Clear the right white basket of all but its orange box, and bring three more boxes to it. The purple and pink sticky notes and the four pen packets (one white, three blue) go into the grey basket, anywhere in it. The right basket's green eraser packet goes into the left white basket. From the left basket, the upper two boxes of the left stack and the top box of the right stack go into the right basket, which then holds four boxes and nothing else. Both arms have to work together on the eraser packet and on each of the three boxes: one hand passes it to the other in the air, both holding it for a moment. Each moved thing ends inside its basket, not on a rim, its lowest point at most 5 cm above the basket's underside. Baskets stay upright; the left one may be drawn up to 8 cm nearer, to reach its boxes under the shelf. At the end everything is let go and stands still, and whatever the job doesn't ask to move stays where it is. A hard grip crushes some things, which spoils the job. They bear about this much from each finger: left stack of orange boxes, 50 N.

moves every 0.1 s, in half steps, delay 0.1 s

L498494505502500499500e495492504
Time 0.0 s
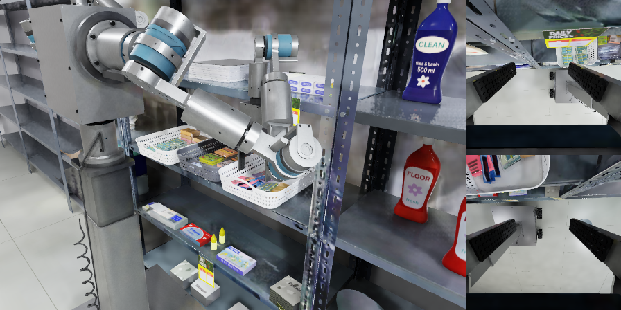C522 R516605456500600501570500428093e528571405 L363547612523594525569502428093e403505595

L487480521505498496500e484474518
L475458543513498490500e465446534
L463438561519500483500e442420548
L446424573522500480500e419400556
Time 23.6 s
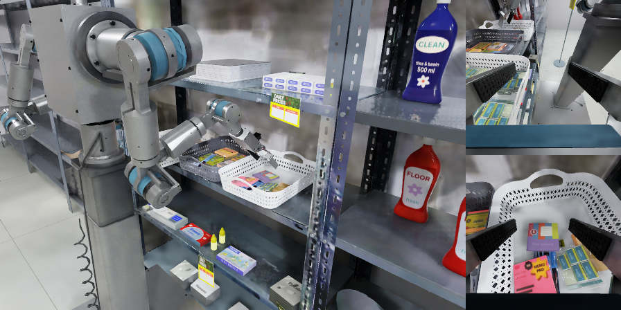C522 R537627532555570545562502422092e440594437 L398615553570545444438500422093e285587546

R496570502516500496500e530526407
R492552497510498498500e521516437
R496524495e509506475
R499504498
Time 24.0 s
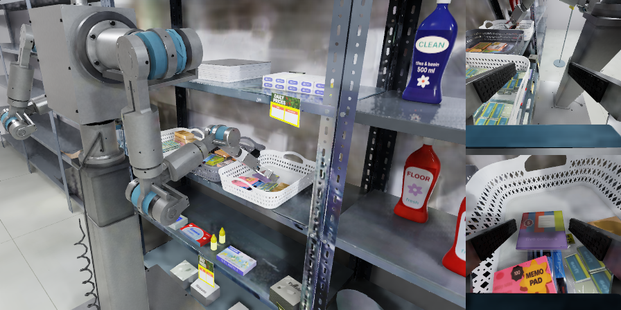C522 R537639532557564551563507422092e445598421 L398615553570545444438500422093e285587546

hold
hold
hold
R500500500500500500476
R500502500498500501476
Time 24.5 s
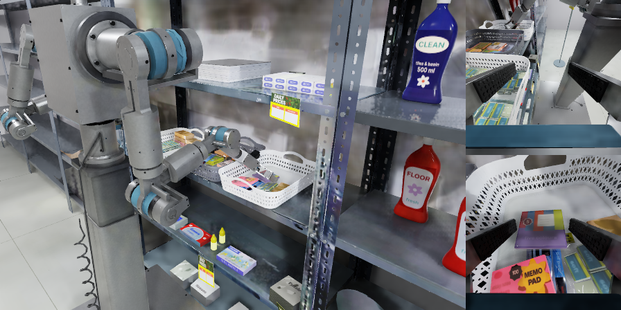C522 R537639532557564552563507422089e445599421 L398615553570545444438500422093e285587546

R500500500500500500483
R500500500500500500491
R500500500500500500491
R501500502500500500491
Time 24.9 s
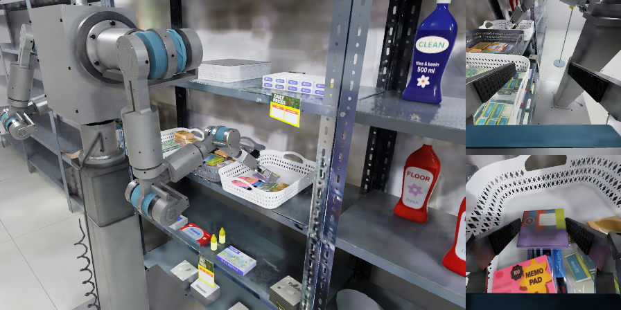C522 R537639532557564552563507423078e445599421 L398615553570545444438500422093e285587546

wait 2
R500478500
R500456500
R500436500
R501422502
R501430502e531504522
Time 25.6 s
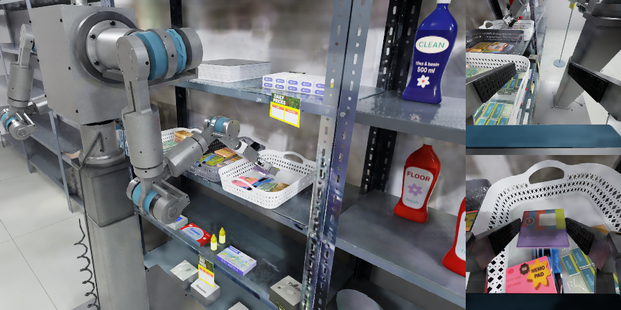C522 R537629532556565551563506423078e446598424 L398615553570545444438500422093e285587546

R499442503e535504516
R501470502
R501492502
hold
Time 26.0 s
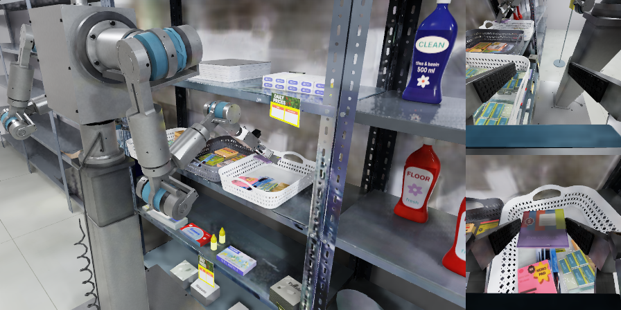C522 R537619532557564552563507422078e450599427 L398615553570545444438500422093e285587546

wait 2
R492496512e504500505
R467488540503496503490e516502513
R437478572506488504490e534502518
R413476591505484502490e551502524
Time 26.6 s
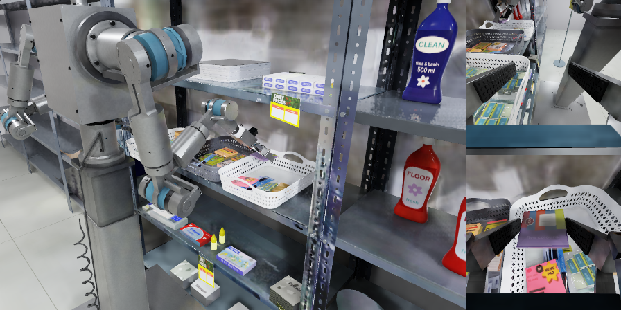C522 R532618539554564554564509424078e453599429 L398615553570545444438500422093e285587546

R400480592503484501490e565500531
R397490580499484498490e573496534
R408504559496486495490e578492535
R429516537492490492490e579488534
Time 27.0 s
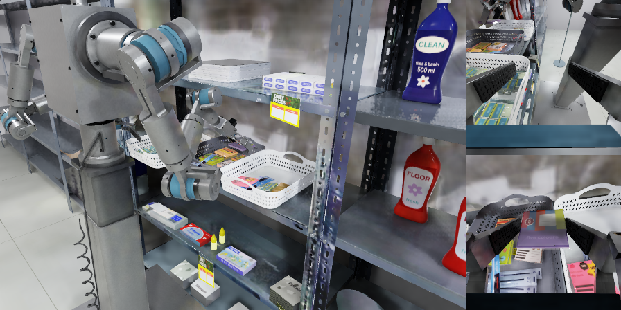C522 R510615557547564561572512432078e466598435 L398615553570545444438500422093e285587546

R456526519489494489490e574484532
R478528505491498489490e564482527
R495522498493502490490e550484520
R503512497495502493490e530490514
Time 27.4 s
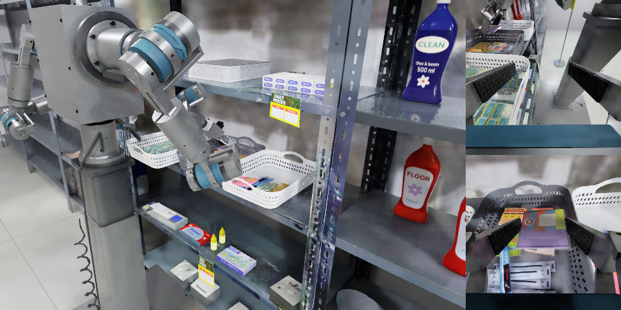C522 R501620560549565559575504433078e479596441 L398615553570545444438500422093e285587546

Re511496506
hold
hold
hold
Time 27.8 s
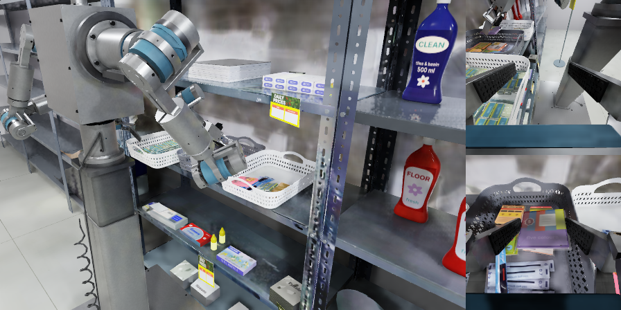C522 R501621560551564557574501433078e482595442 L398615553570545444438500422093e285587546

hold
R492532508e496502495
R479588517e489508489
R475598517e486508488
R485552506e493504494
R496510502
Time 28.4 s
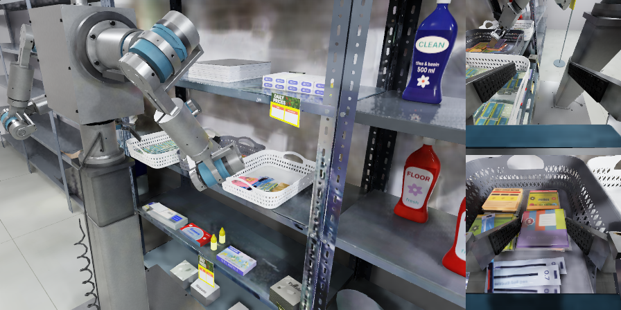C522 R498637562551565557574500433078e481595441 L398615553570545444438500422093e285587546

hold
hold
hold
R500500500500500500516
R500500500500500500516
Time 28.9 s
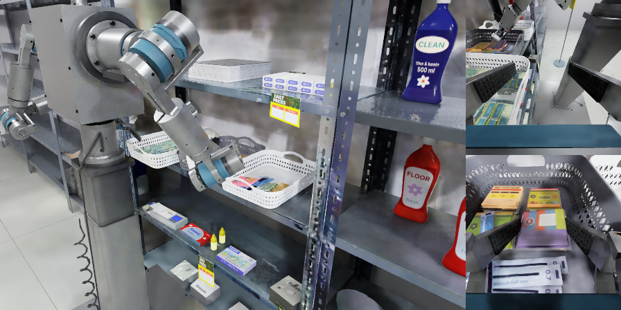C522 R498637562551565557574500433079e481596441 L398615553570545444438500422093e285587546

R500498500500500500514
hold
R500482500e487504499
R501466497e488502503
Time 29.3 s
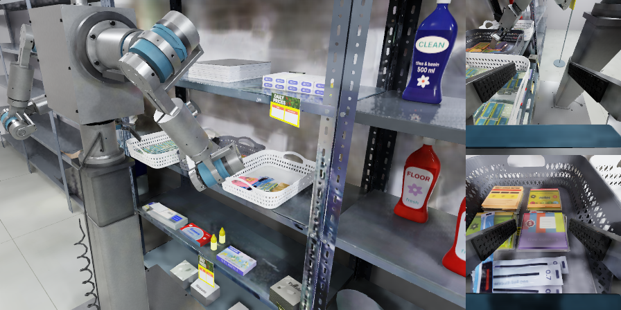C522 R498636562551565557574500433092e481596441 L398615553570545444438500422093e285587546

R503450488
R509440479497500499500
R509446481
R508456483498500501500
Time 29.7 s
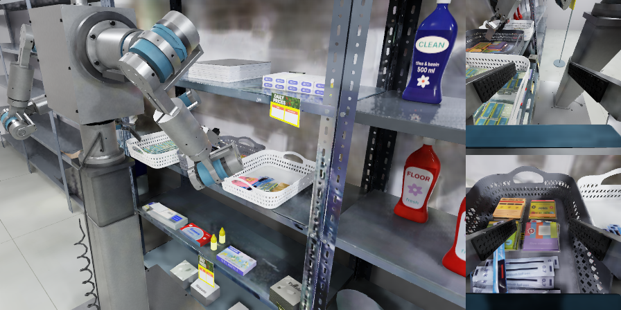C522 R498626560551565556574500433092e480595442 L398615553570545444438500422093e285587546

R504478490
R501494497
hold
hold
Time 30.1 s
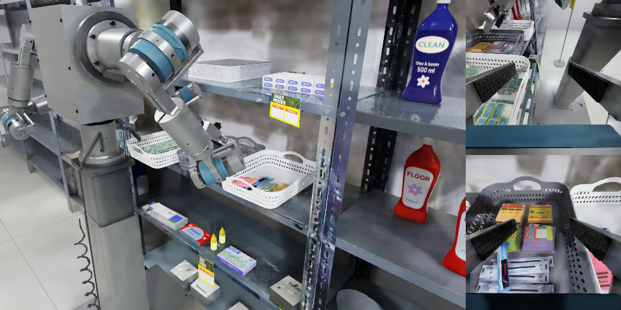C522 R499621558551565556574500433092e481595442 L398615553570545444438500422093e285587546

R498496496e493502499
R496492484498498501500e473510488
R498486468495496504500e449518472
R511484448493496505500e431522460
R527488426493500503500e420520449
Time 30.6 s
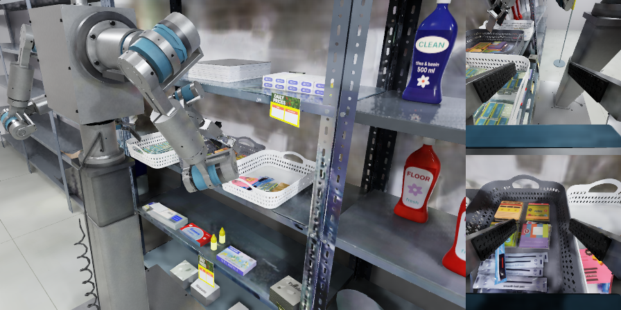C522 R500619553549567556576498435092e474597439 L398615553570545444438500422093e285587546

R545496405490504502500e414516445
R556506392485506500500e417508446
R558514386484508498500e426504453
R549516399487508499500e442500460
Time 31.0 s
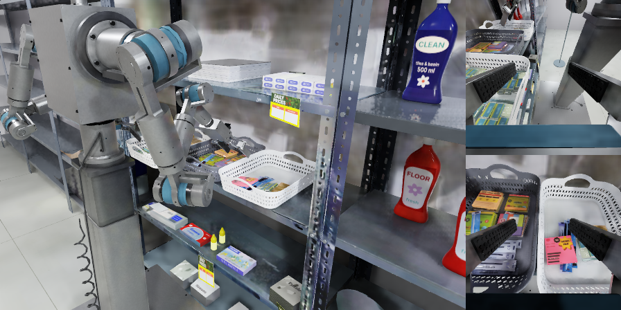C522 R510618533550572548575491435092e458600429 L398615553570545444438500422093e285587546

R528512434491506499500e466498475
R511506474e485498491
R502502495
hold
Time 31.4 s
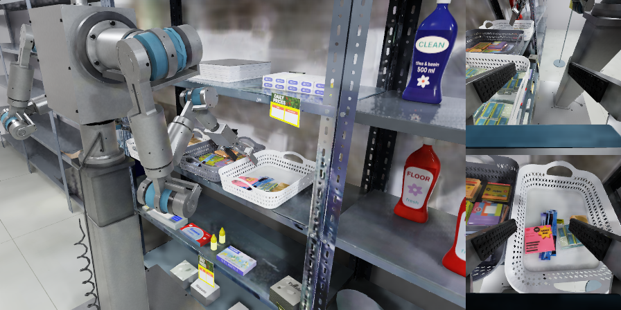C522 R515620522552574543573487433092e452600423 L398615553570545444438500422093e285587546

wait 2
R510520498499494498500e520506476
R533562490498482494500e563512423
R551594472496478495500e592508383
R544578466497484497500e577498400
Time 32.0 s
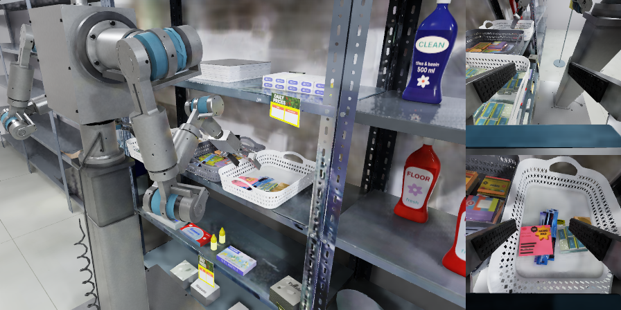C522 R519627521550573547578485439092e458601415 L398615553570545444438500422093e285587546

R522534480499492498500e536496452
R503506497
hold
hold
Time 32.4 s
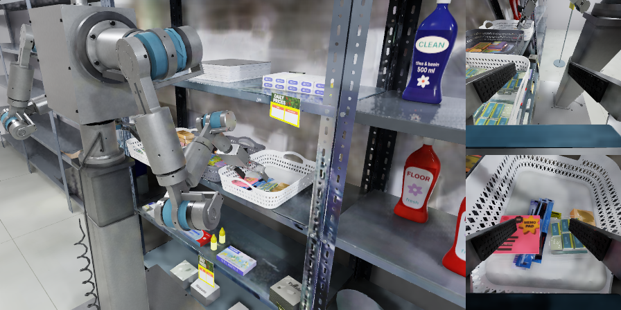C522 R524635517549573548581484443092e467601404 L398615553570545444438500422093e285587546

hold
R500502500
R500504500
R500506500
R500506500
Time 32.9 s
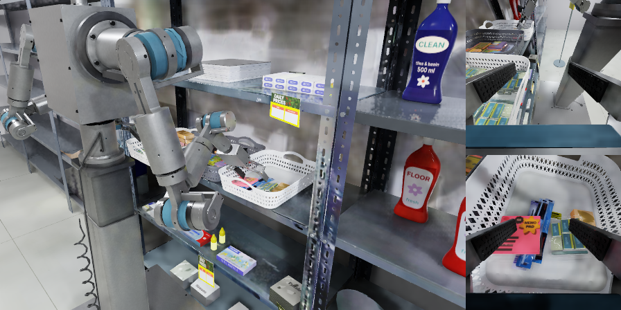C522 R524635518549573549581484443092e466601404 L398615553570545444438500422093e285587546

R500504500
R500504500
hold
R500504500
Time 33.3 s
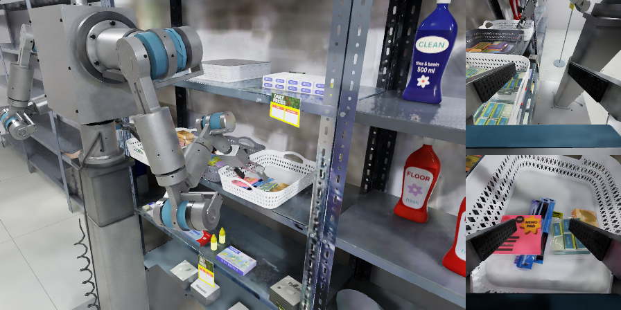C522 R524636518548573549581484443092e466601403 L398615553570545444438500422093e285587546

R500506500
R500506500
R500506500
R500500500
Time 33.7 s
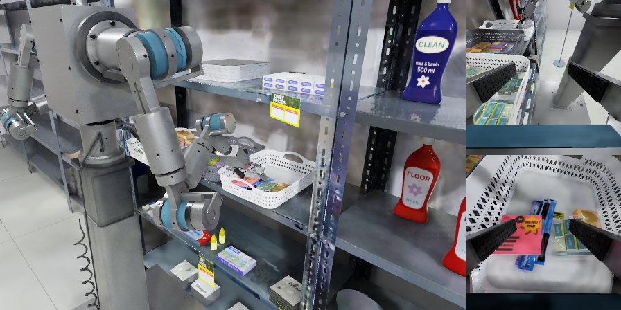C522 R524636519548572550581485443093e466601403 L398615553570545444438500422093e285587546

R500500500
hold
hold
R533502512e502502521
R593502535e510502559
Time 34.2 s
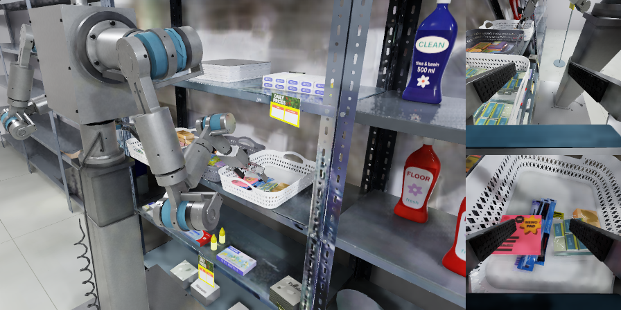C522 R525636519548572550581485443094e466601404 L398615553570545444438500422093e285587546

R601502540e511502567
R550502520e506500534
R510500504
hold
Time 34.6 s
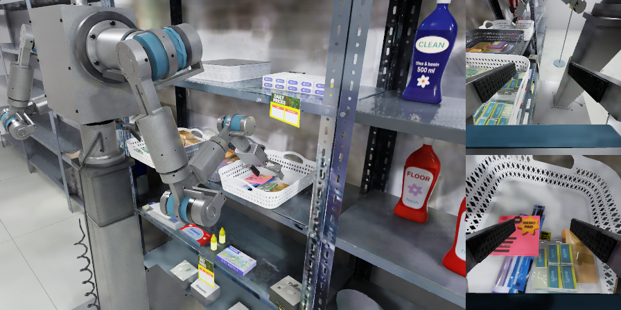C522 R539636525548572549581485443095e468601413 L398615553570545444438500422093e285587546

hold
hold
R477488507e486500513
R439460521e461500536
R431452522e457500542
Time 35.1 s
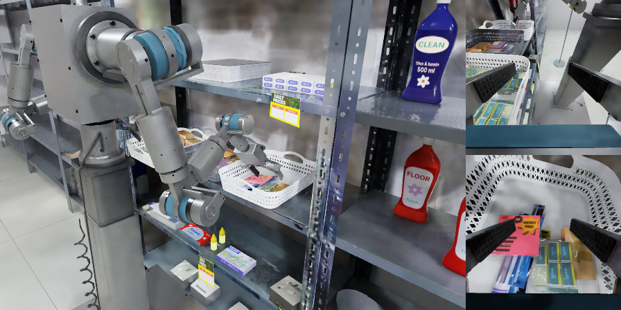C522 R536635525549573548581484443095e466601414 L398615553570545444438500422093e285587546

R464474513e477498523
R493496503
hold
hold
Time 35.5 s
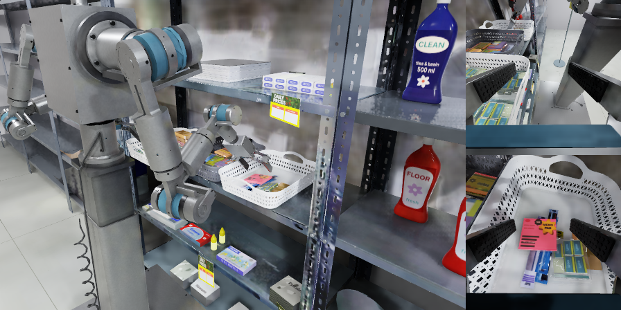C522 R529630528548573549581484444094e461601418 L398615553570545444438500422093e285587546

hold
R499518503502496506500e492500497
R499550507505490511500e476498484
R500556504507490512500e472498479
R500530500505496507500e486498487
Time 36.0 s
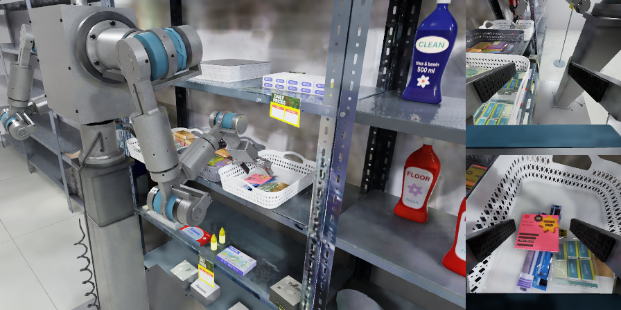C522 R529637528543574552584488447094e459601417 L398615553570545444438500422093e285587546

R501506497
hold
hold
hold
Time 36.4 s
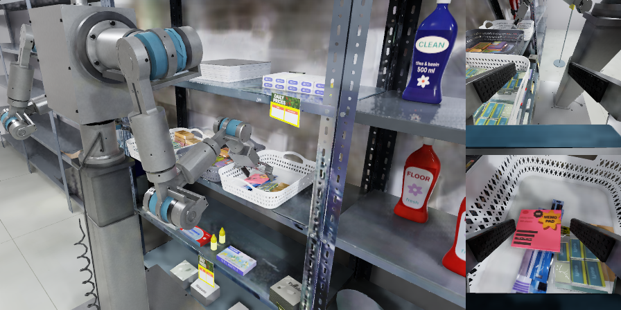C522 R530639528541574554585491448094e457601415 L398615553570545444438500422093e285587546

hold
R500500500500500500474
R500500500500500500474
R499498503500500500482
R500502500500500500491
